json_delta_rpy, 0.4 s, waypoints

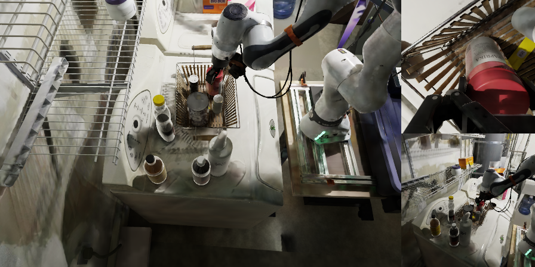R 467 -108 120, 14 -10 -99, 53 85 -1, 68. Camera 497 575 965, 2 -45 -89, -100 -3 -1

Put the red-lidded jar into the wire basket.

{"arm": {"position": {"x": 4.1, "y": -0.2, "z": -20.6}, "rotation": {"roll": 0.3, "pitch": -0.7, "yaw": -0.1}, "grip": 0.31}}
